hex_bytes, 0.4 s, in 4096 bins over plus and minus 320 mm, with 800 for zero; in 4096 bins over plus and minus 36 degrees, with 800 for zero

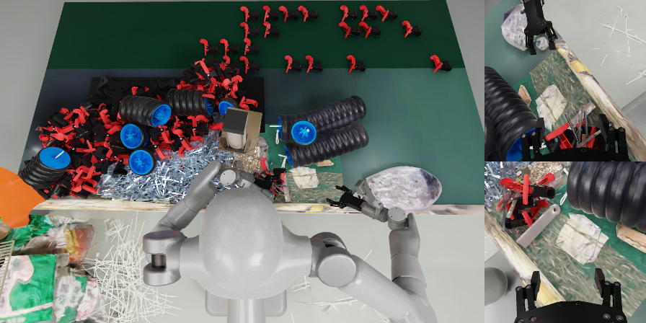R 387 1150 210, -68 56 48, 65 15 74, 71. L 123 1057 215, 79 60 -10, -42 42 -81, 71. Camera 1281, -1 95 30, 100 1 0

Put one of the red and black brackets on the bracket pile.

8008008008008008000008737A690B5946D3C4E000
